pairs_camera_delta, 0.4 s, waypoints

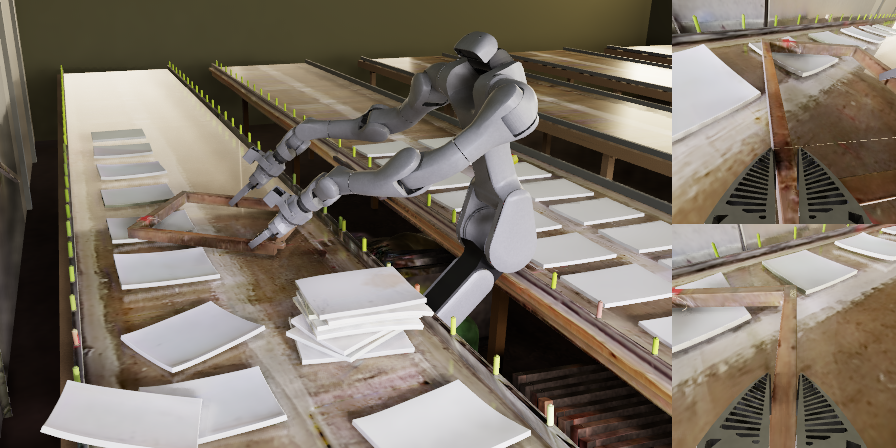R -372 -86 2661, -69 62 36, 23 -29 93, 36. L -252 54 2269, -66 47 59, 41 -45 80, 30. Camera 875, 0 -94 -34

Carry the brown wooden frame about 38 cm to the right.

R: position x=-6 y=+5 z=+2 rotation rx=+0.5 ry=-1.1 rz=-0.2 grip=-36 | L: position x=+3 y=+3 z=+6 rotation rx=+0.0 ry=-0.4 rz=-0.2 grip=-30
